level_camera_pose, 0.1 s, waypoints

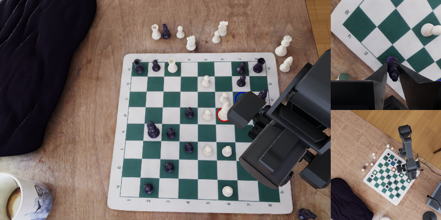R 156 534 129, 0 100 0, -72 1 69, 14. Camera 578, -8 93 37, 100 8 0
R539634282500600500428501569014

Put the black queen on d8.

R539636282500600500426500568006
